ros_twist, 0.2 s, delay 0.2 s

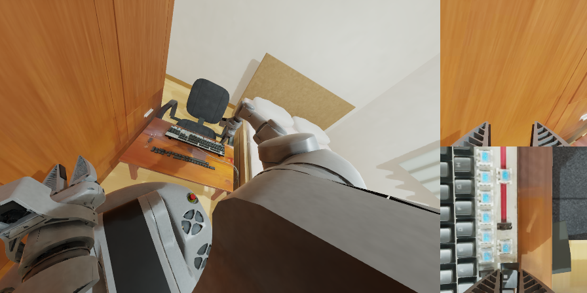R 424 -676 56, 5 -5 -100, 72 -69 7, 13. L 341 67 285, 93 -2 -36, 10 -95 30, 35. Base. Head -43 54. Camera 43 -22 687, 37 -64 -67, -56 -73 40

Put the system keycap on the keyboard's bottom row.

right_twist: {linear: {x: -0.012, y: 0.006, z: -0.036}, angular: {x: -0.02, y: 0.02, z: 0.04}}
right_gripper: {position: 0.010}
left_twist: {linear: {x: 0.000, y: 0.000, z: 0.000}, angular: {x: 0.00, y: 0.00, z: 0.00}}
left_gripper: {position: 0.036}
cmd_vel: {linear: {x: 0.000, y: 0.000}, angular: {z: 0.00}}
head: {pan: 0.00, tilt: 0.00}
